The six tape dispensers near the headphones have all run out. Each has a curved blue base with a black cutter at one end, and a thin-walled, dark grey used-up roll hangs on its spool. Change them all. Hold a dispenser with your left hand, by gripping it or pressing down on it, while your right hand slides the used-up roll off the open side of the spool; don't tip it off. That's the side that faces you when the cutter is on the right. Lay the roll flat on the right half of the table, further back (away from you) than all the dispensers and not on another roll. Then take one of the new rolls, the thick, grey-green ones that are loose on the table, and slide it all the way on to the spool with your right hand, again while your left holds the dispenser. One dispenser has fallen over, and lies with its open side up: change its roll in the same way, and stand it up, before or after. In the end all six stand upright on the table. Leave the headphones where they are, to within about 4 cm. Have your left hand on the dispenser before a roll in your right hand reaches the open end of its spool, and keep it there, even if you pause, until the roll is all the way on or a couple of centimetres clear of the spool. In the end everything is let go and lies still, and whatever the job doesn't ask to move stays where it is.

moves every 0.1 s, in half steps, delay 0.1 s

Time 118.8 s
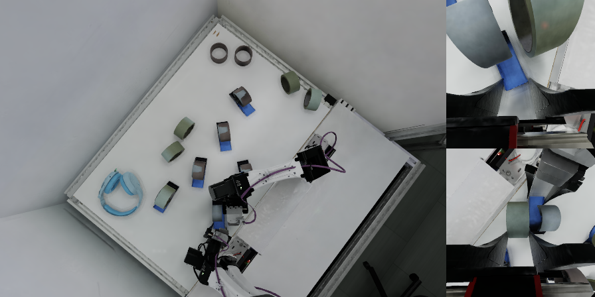C586 R513771205502568426400499496048 L499791184528556578594500465059

R497486493492498496490
R499486493492498496490
R502486493492498496490
R505488493491498495490
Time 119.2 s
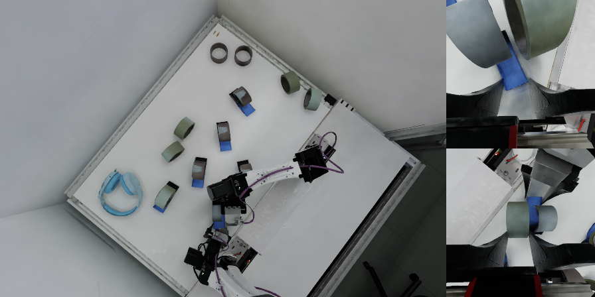C586 R512770205501567426400498496048 L499791184528556578594500465059

R505490493491498495490
R506492495493498495490
R505494496495498497490
R505496496
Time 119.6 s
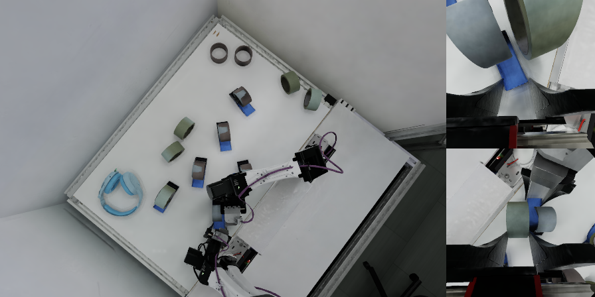C586 R512769205503565424400499496048 L499791184528556578594500465059

hold
hold
hold
hold
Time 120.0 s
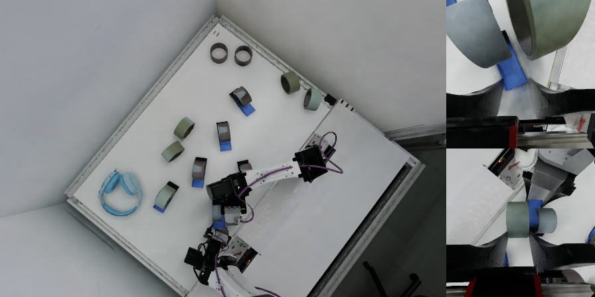C586 R512769204504564423400500495048 L499791184528556578594500465059

hold
R490500500
R481500502
R481500502
R481500502
R484500503
R484498500
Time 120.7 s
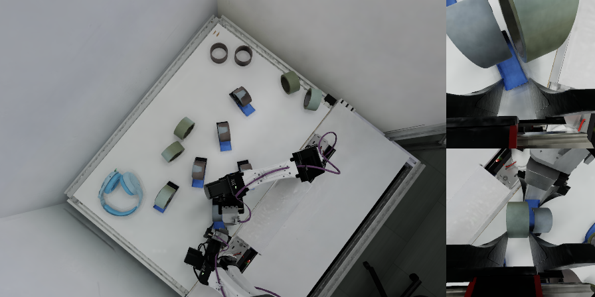C586 R510769204503564424400500496048 L499791184528556578594500465059

R483498501
R484500503
R483500501
R488500502
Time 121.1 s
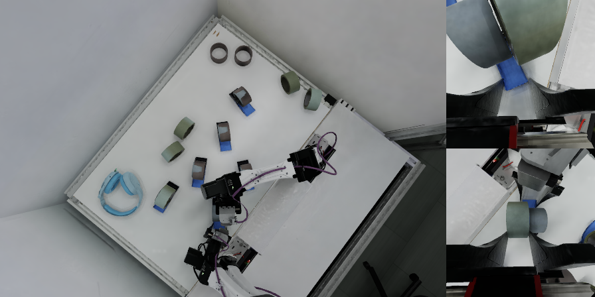C586 R507768204503564424400499496048 L499791184528556578594500465059

R496500501
hold
hold
hold
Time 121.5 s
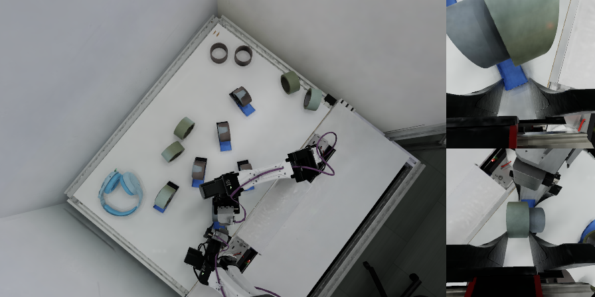C586 R506769204503565424400500496048 L499791184528556578594500465059

hold
hold
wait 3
R484504500
R472504500
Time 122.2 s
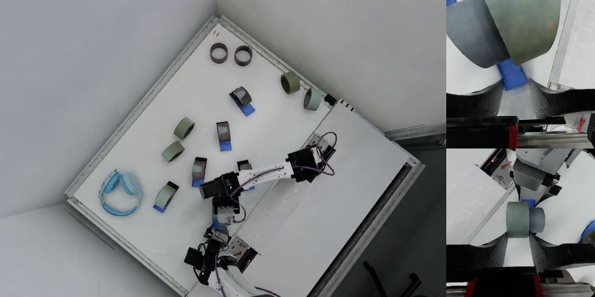C586 R506768204503564424400500495048 L499791184528556578594500465059

R463506499
R476506502
R486504501
R490502500
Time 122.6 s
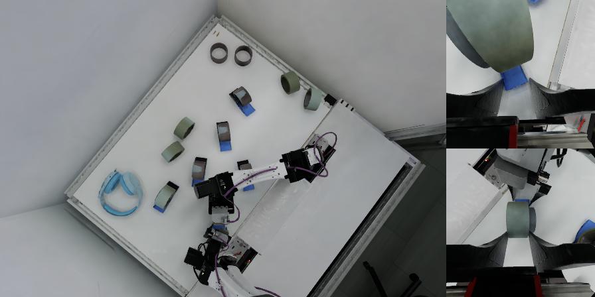C586 R500769204503564424400499496048 L499791184528556578594500465059

R486500499
R484504500
R487506500
R487506500
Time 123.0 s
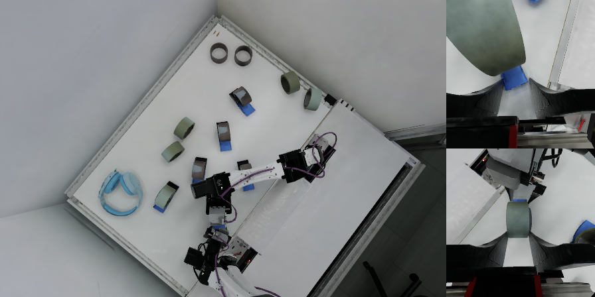C586 R497769204503564423400499496048 L499791184528556578594500465059

R490502500
R493500501
R493500501
R494498502
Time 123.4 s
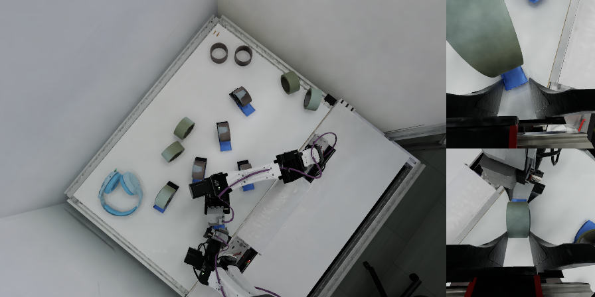C586 R497770204505564424400502495048 L499791184528556578594500465059

R494498502
R494498502
R494498499
R494498499
R496498501
R496500501
R496498501
R496498501
R496498501
R496500501
R496498501
R496500501
R496498501
R496500501
R496500501
R496500501
R496500501
R496500501
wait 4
R496472514498502504527 L502500499499500498523
R497446528496502508527 L502500499499500498523
R498422542495502509524 L502500499499500498521
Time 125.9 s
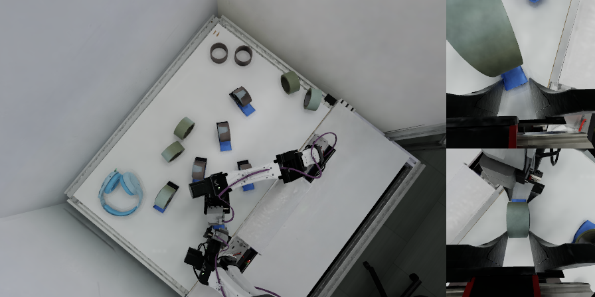C586 R495769204503564423400499495061 L499791184528556578594501465069

R513424536
R528428531497508490518
R541444528498518476518
R545458533498528463513 L490472503504500502500
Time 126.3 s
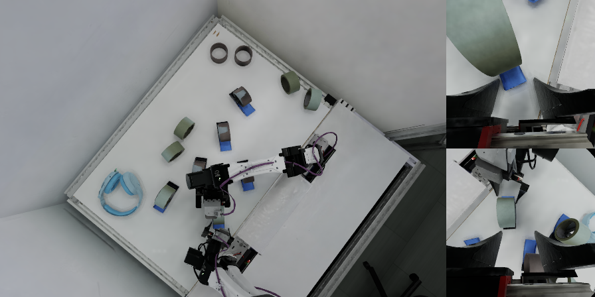C586 R489760211493563422401488499084 L499791183529556578594500465081

R541462541498538456500 L484442505508500504500
R541472531499534457500 L482440507509500505500
R541476528499536457500 L478424505505498503510
R540480527500538456500 L486418501500496500510
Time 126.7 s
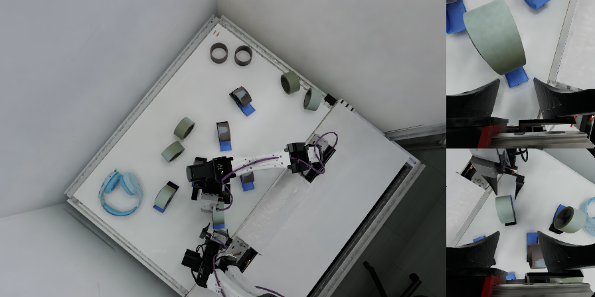C586 R489755217487562422401496513091 L497785184528556578594501466082

R537484524501534460500 L489426499499496498508
R534484529501536460500 L478424495492490496500
R530486530503536462500 L476432489484484490500
R528488529501536463500 L464430488478480489500
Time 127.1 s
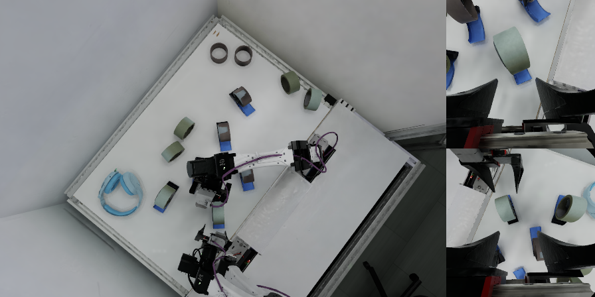C586 R489752221482562424404506527091 L494774184525556579594504467090

R527486530502538465500 L452434498481478489500
R525482528501538466500 L449442507486478486500
R525480528502538468500 L443444518490478485500
R526486520500530472500 L456460515492482491500
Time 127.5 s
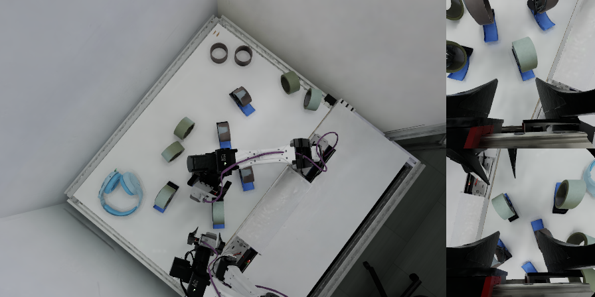C586 R488751226477564427410515542091 L486762185520559578597499475090

R524488520500530472500 L451472529499484493500
R522488521500532472500 L444482543503486495500
R520486525502536470500 L427478559510486497500
R522486521501530476500 L432478553510488502500
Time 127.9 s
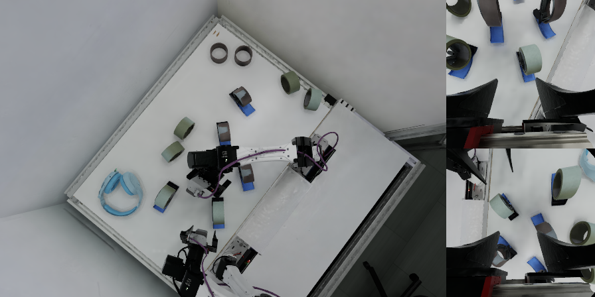C586 R488750229473566430418521552091 L481759189520559578598490482090

R519484520501530476500 L433494557515490503500
R519482520501532476500 L436506564521490506500
R517484525500536474500 L430518575525492505500
R521486519500530477500 L445516562521492504500
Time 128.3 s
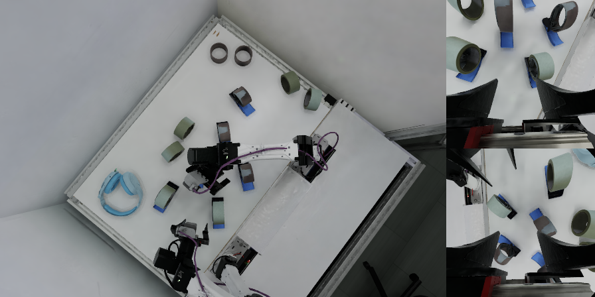C586 R487749233469568434426526562091 L473761196518557580598488486090

R519486520500530477500 L461526563522496505500
R518488522500532477500 L472532567525498508500
R516492523500536474500 L478548574526500510500
R518492519501530479500 L478534562523500510500
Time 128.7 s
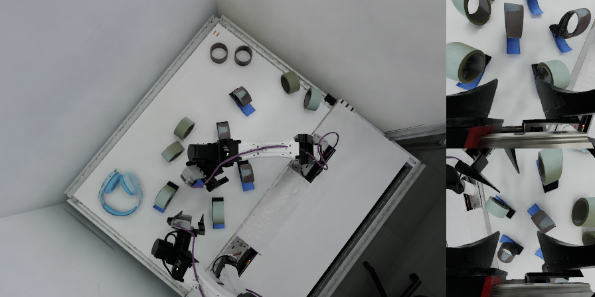C586 R486749237465570438436531571091 L470768203518552584598487487090

R515500519500532477500 L482526564524498514500
R512508518501532476500 L488520571525500518500
R510518522500536472500 L503534577525502518500
R514518520500530474500 L498524564520500515500
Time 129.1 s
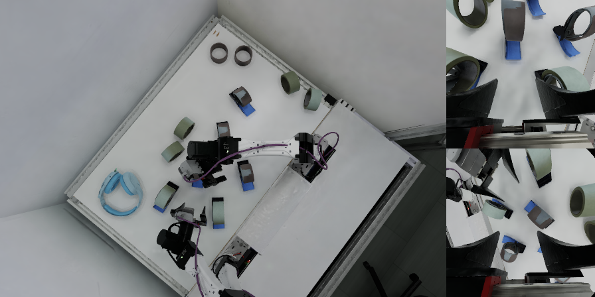C586 R485750240462572442447534578091 L472777210519547586598488485090

R512528518500530474500 L484522567518494519500
R511538517500528472500 L475518577517488525500
R513538510500524474500 L475514564516488523500
R514550511502526470500 L477502544512488518500
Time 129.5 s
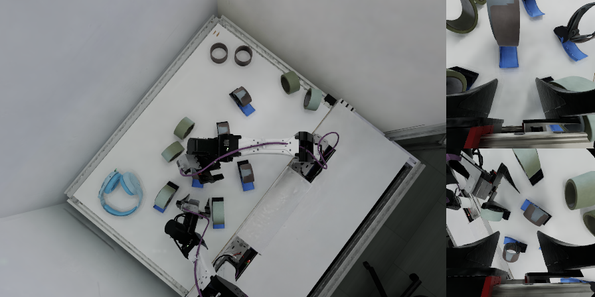C586 R484750244458573447458536583091 L476785218521544587598489482090

R514562514499528467500 L463480527515486519500
R510576522500536462500 L461472521514488517500
R507584528499542460500 L471480515510492515500
R509576524500540462500 L476484512507492512500
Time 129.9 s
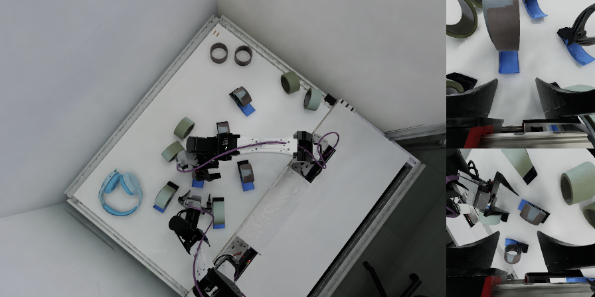C586 R482753246456575451468538587091 L475786222518542589598493483090

R511570517499538464500 L481486508506494511500
R512562511499536467500 L487488506505496506500
R513560507498532468500 L493492503504498505500
R515560506498530468500 L496494501
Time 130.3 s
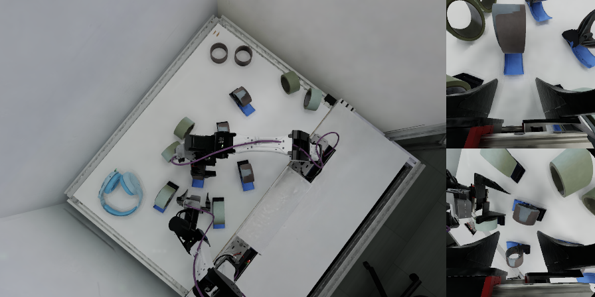C586 R480758249455578457484540590091 L473785223514541590599497486090

R518558506499526470500 L498496501
R518556503499526470500
R518554501499526470500
R517556499499528470500
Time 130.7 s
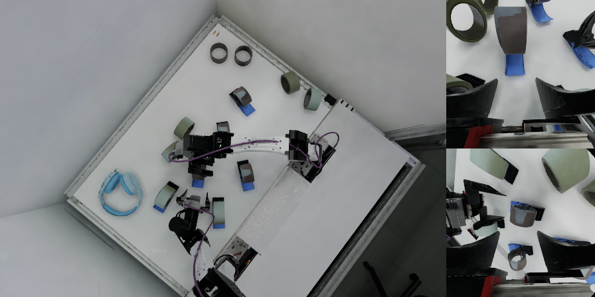C586 R479761251455580460495542591091 L473784223513540591599498486090

R519552498499524473500
R520546496498518476500
R523540494500512477500
R526538494501510479500
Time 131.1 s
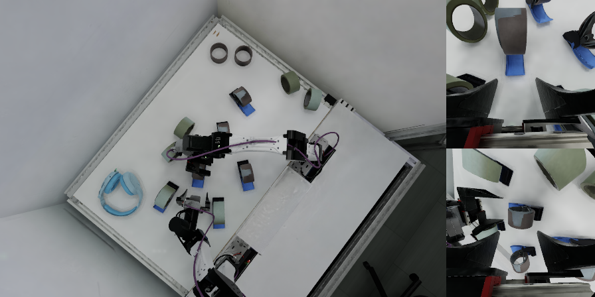C586 R478763251455581463503543590091 L472784223513540591599499486090

R526540494501508479500
R526538494501508479500
R526536494499506480500
R525528495499504483500
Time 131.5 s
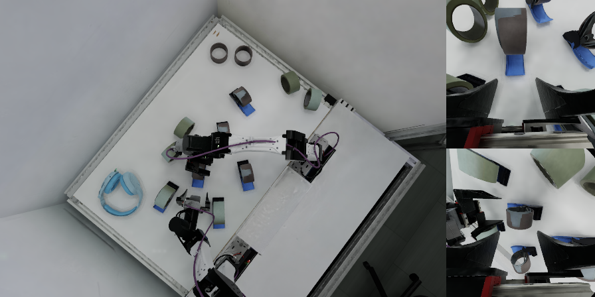C586 R478765252456583464507543590091 L472784223513540591599499486090

R522516495500502487500
R512504496
R506498495
R502496496
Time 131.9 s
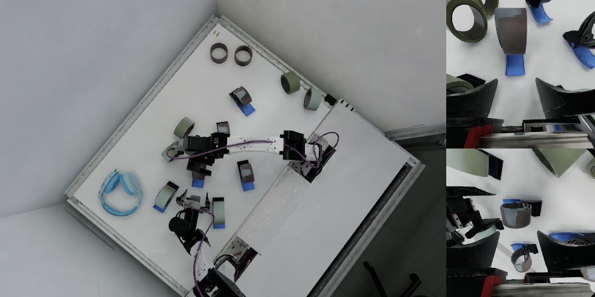C586 R481768252462586465512542590091 L472784223513540591599499486090

R499496498
R497494500
R497494500
R497494500
R497494500
R497494500
R497494500
R497494500
